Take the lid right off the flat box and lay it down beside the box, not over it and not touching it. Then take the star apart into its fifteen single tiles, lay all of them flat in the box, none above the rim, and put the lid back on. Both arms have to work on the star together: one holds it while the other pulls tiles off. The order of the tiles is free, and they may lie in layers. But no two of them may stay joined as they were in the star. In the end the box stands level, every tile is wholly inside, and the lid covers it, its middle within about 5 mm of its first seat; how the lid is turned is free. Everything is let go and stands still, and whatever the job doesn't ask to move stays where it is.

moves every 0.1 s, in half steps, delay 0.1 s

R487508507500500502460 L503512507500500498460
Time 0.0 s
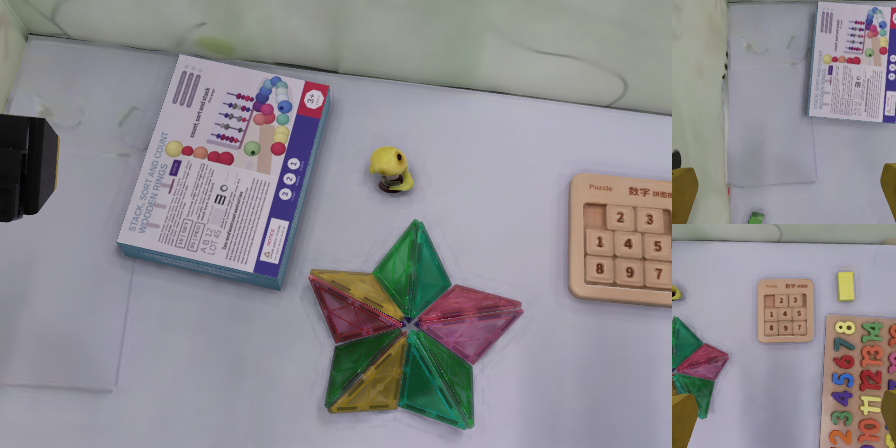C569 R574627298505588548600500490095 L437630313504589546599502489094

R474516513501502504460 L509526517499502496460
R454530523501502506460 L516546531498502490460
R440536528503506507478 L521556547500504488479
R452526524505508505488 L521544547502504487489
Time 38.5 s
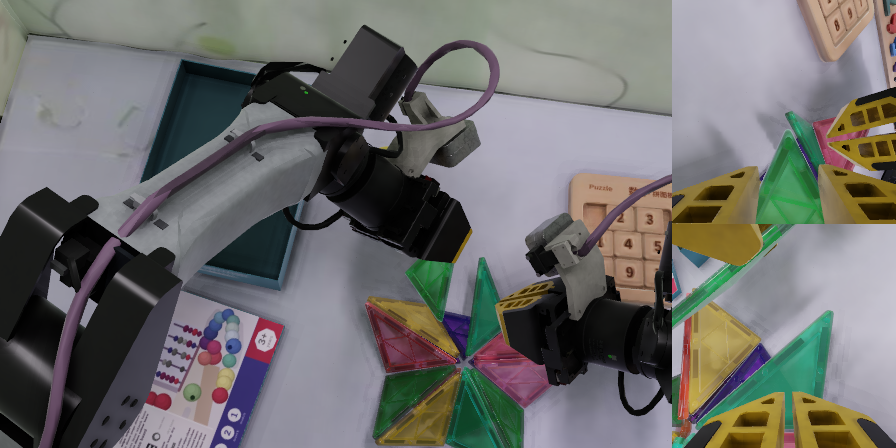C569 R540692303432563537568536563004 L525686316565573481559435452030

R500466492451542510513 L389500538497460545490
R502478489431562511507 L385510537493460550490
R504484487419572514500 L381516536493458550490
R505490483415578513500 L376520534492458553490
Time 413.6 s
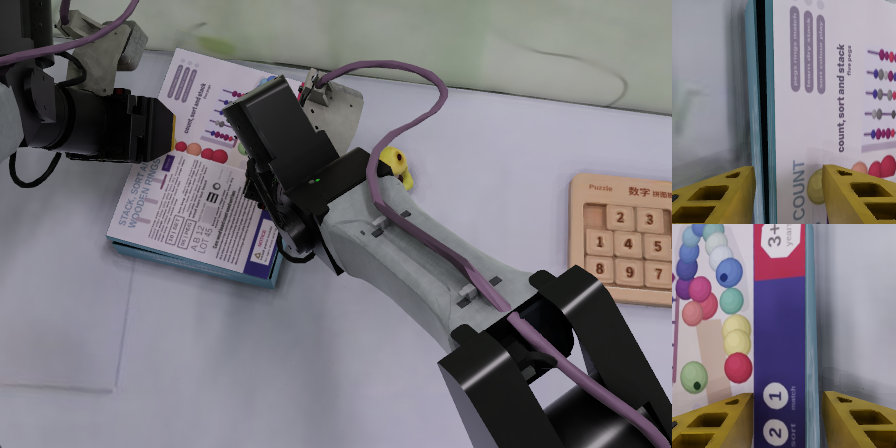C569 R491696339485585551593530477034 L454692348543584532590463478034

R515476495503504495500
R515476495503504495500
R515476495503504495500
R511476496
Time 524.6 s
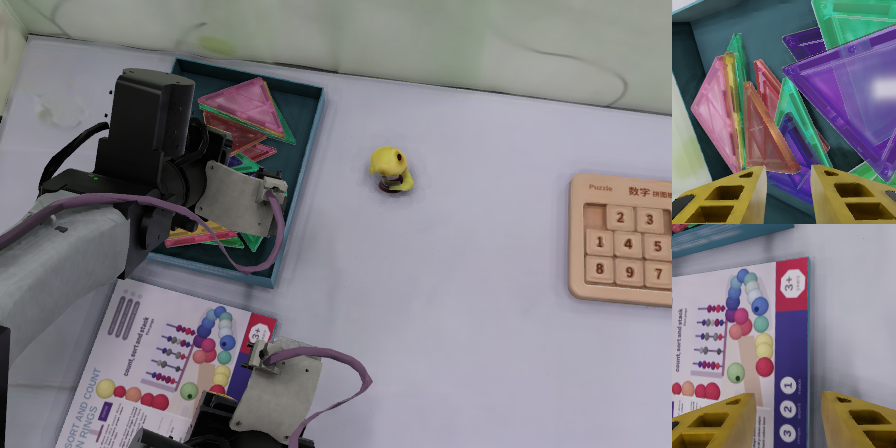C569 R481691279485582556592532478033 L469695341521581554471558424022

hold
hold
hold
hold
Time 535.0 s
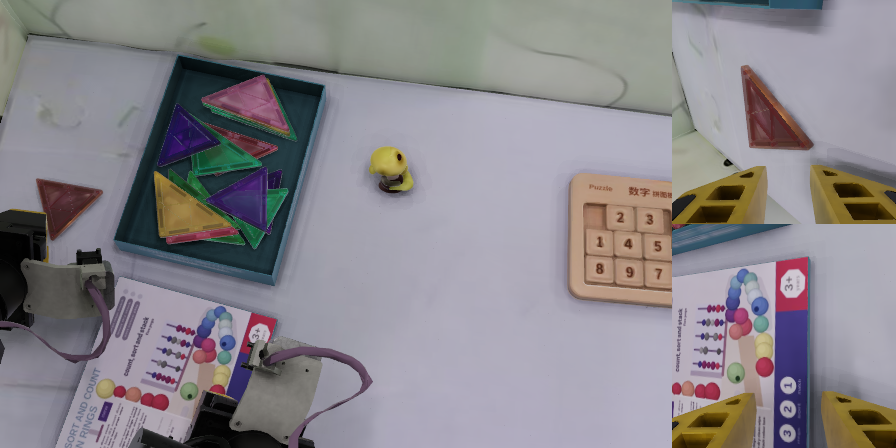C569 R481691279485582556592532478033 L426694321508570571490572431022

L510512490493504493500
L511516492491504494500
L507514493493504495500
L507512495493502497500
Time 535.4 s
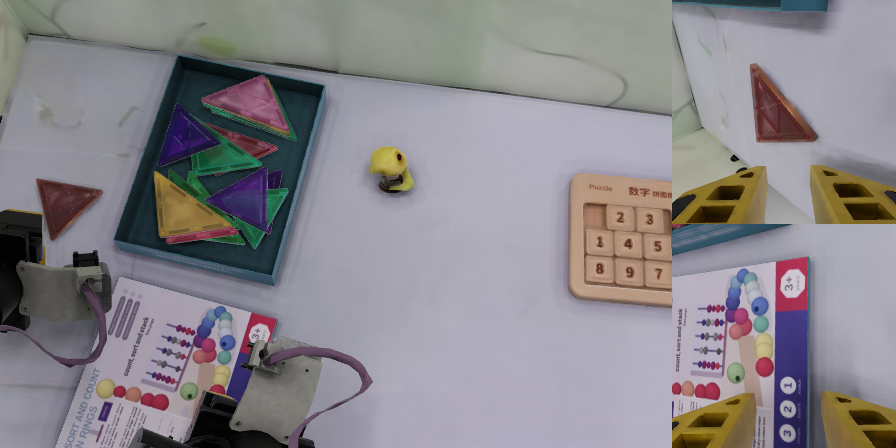C569 R481691279485582556592532478033 L427695320510571570490571430022

L504510497
L504506499
hold
L501498504
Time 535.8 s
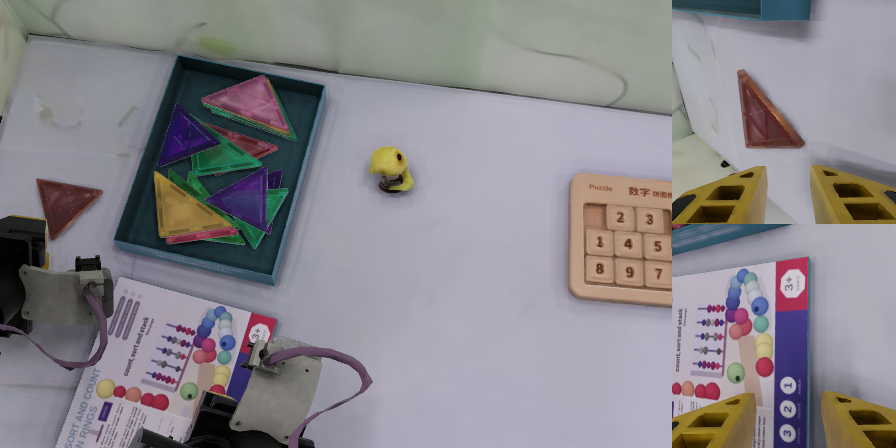C569 R481691279485582556592532478033 L427696320511572568490569429022

L501496504
L499496504
L499494504
L499496504
L498498502
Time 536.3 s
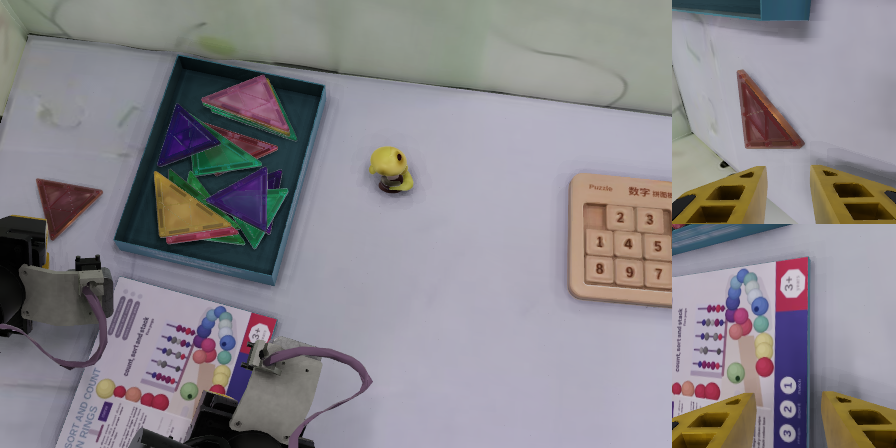C569 R481691279485582556592532478033 L427696320511572568490569429022

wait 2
L501492506486502501508
L502486512470502504508
L503486518458504506517
L503500507449502508513
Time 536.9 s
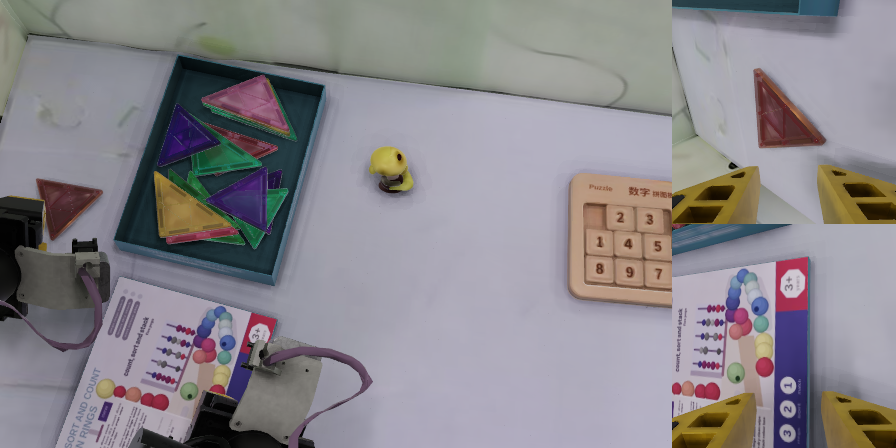C569 R481691279485582556592532478033 L427692324512575565489566426032

L504524491440500508521
L505534483434500509514
L503536483434500509523
L501534484437500510517
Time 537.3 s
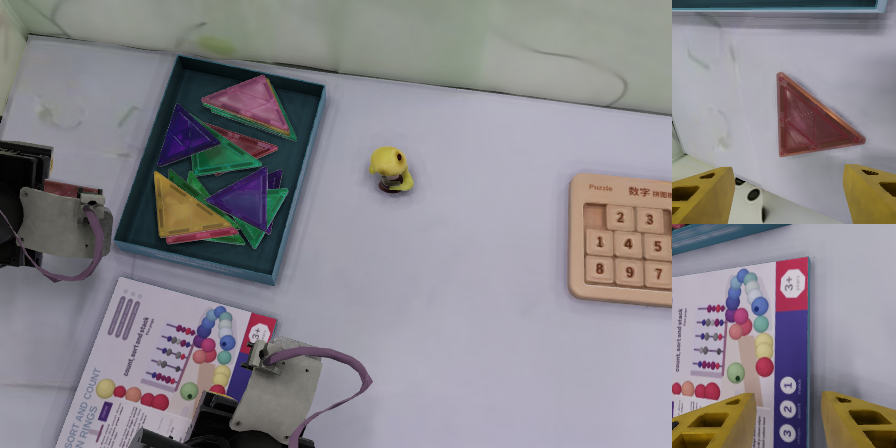C569 R481691279485582556592532478033 L429691331511590543484544412063

L500536480439498510509
L501536473443498509500
L500532469451498508500
L498530468456498506500
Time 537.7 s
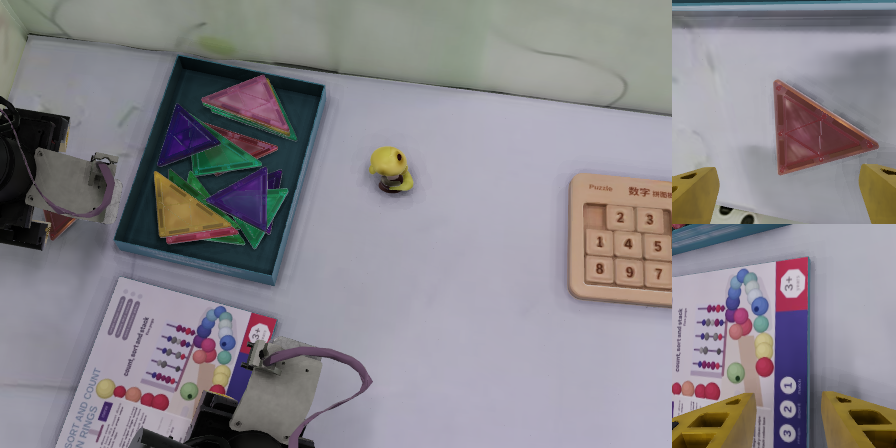C569 R481691279485582556592532478033 L429694334508597524482525405072

L498526468461498508500
L499526472461500508500
L501526473463500507500
L501520471469500506500
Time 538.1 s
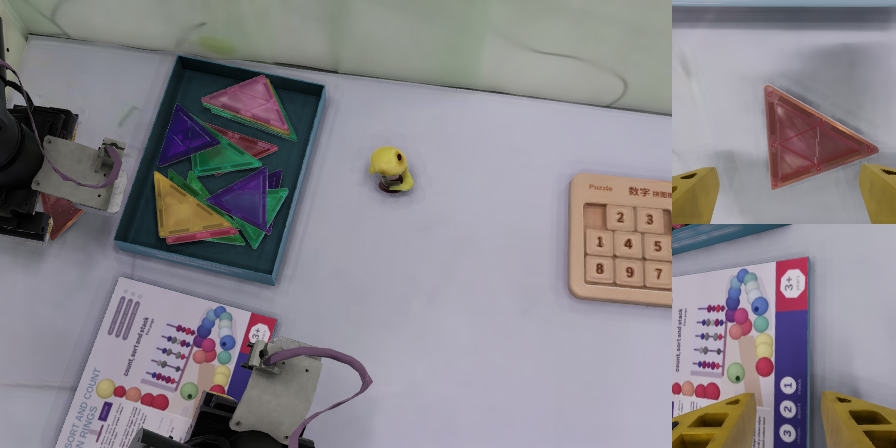C569 R481691279485582556592532478033 L429697335506599509481510402072

L500516467476500505500
L498510468482500503500
L499508472486500503500
L497506476489500504500
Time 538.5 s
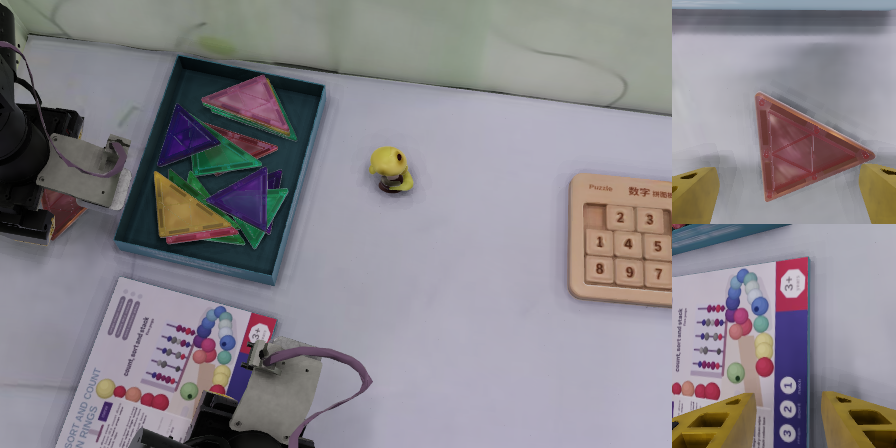C569 R481691279485582556592532478033 L429699334506600503481504402072

L498508478489500504500
L499506482490500502500
L499506486492500502500
L500504492
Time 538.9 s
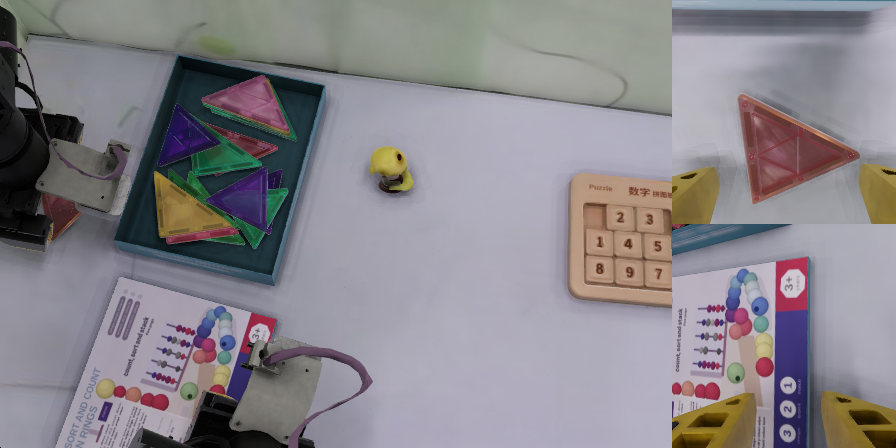C569 R481691279485582556592532478033 L429699332505600499481500402072

hold
hold
hold
hold
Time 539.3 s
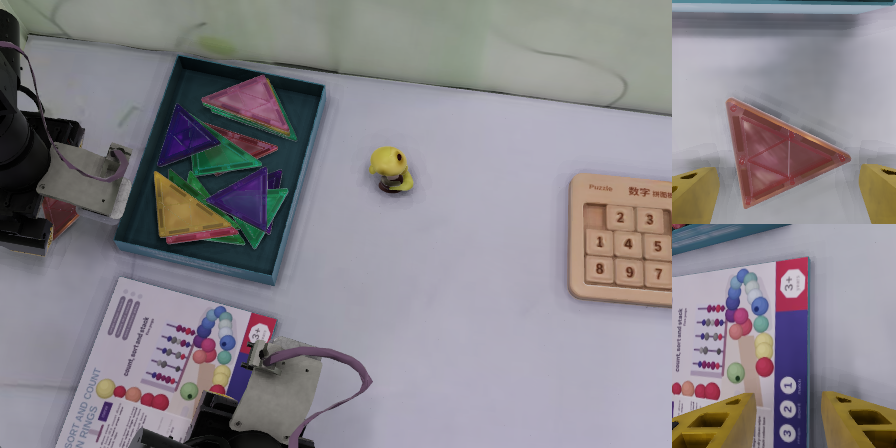C569 R481691279485582556592532478033 L429699331504600498481499402072

hold
L500506498
L501510496
L501510494
L501516494
L501518494
L502518498
L500518498
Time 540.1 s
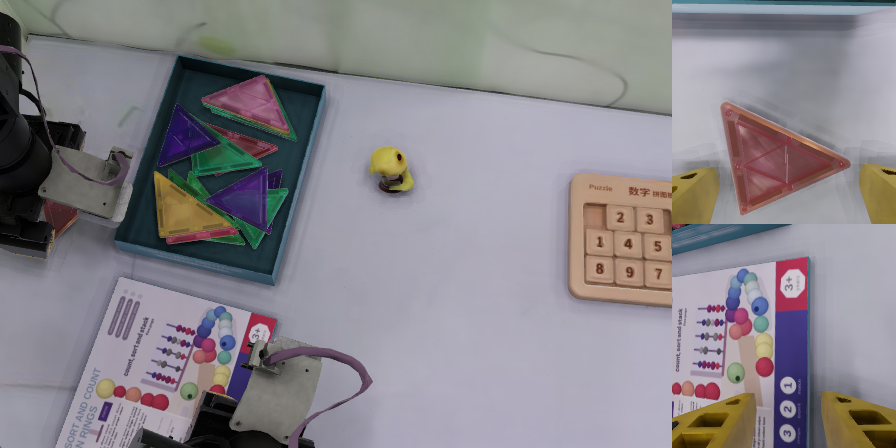C569 R481691279485582556592532478033 L429701331504600498481499402072

L502514498
L501512496
L501510496
L501508496
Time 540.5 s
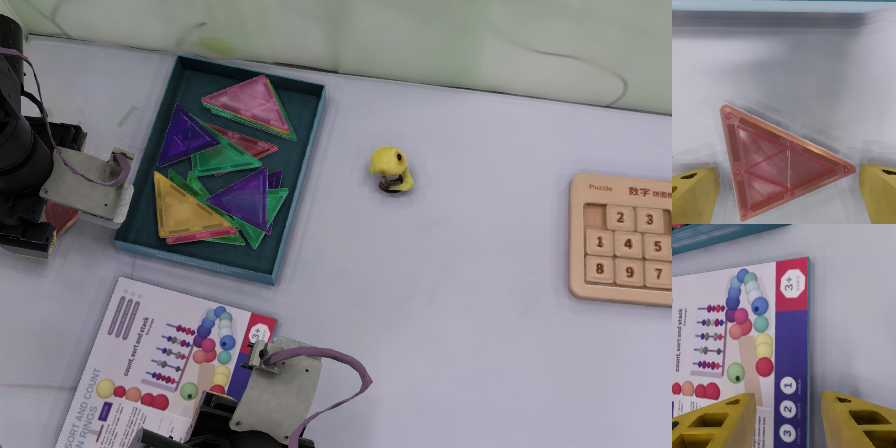C569 R481691279485582556592532478033 L429701331504600498481499402072

L501508496
L501506496
L500504498
hold
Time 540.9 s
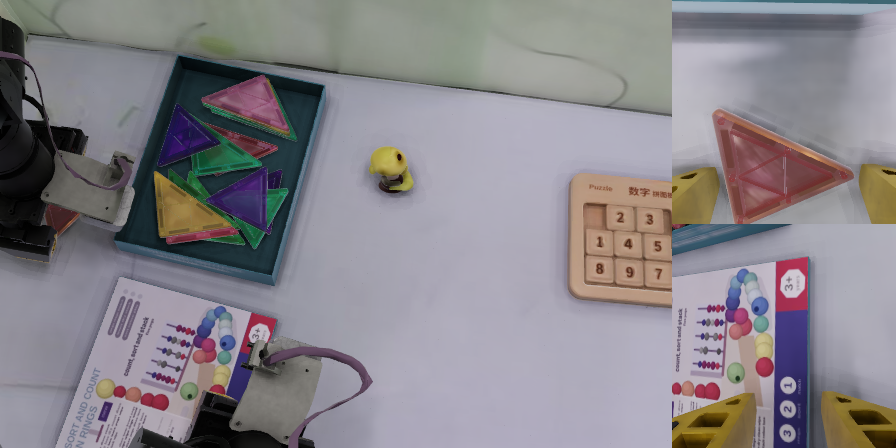C569 R481691279485582556592532478033 L429702331504600498481499402072

hold
hold
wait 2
L500500498500500500493
L500500498500500500493
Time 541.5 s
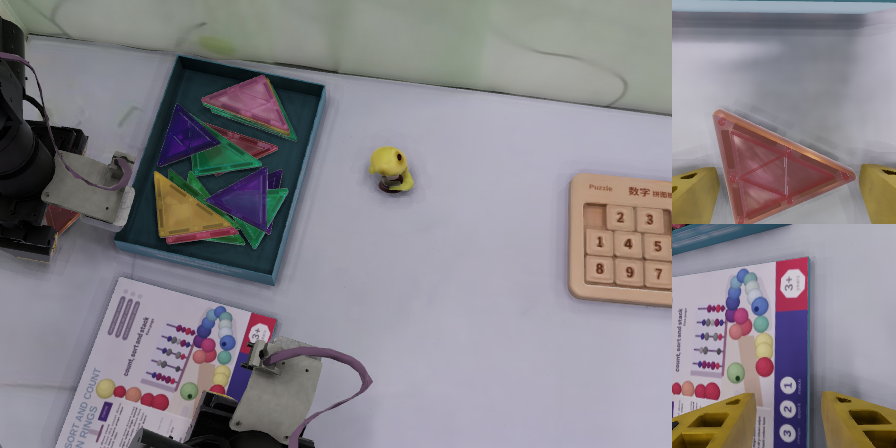C569 R481691279485582556592532478033 L429702331504600498481499402071

hold
hold
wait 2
L500500500500500500494
L500500500500500500494
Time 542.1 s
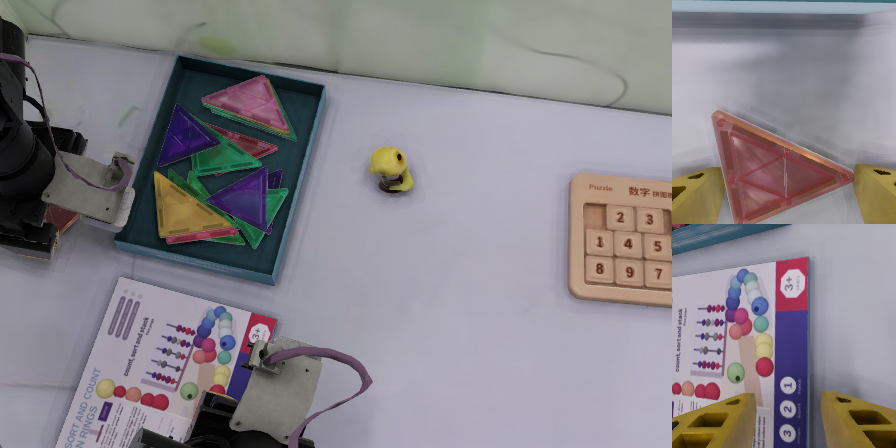C569 R481691279485582556592532478033 L429703331504600499481499402063

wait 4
L502494498
L502490498
L500472498
L500456498
L512434500500492500500
